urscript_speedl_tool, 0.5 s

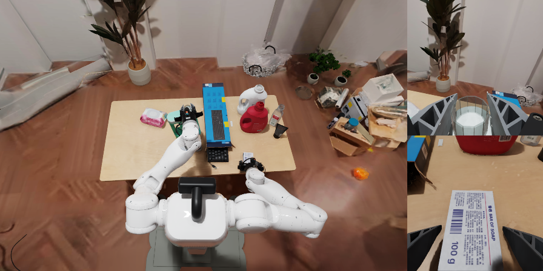R 302 1329 569, 5 68 73, 100 0 -6, 82. L -67 1028 772, -14 24 96, 97 -15 18, 34. Camera 1351, 2 87 50, 100 -2 0

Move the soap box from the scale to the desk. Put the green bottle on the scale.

speedl(in_tool([0.000, 0.000, 0.000, 0.00, 0.00, 0.00]), a=5) # right
rq_move(1) # right
speedl(in_tool([-0.028, 0.054, 0.007, 0.05, 0.00, 0.21]), a=5) # left
rq_move(255) # left
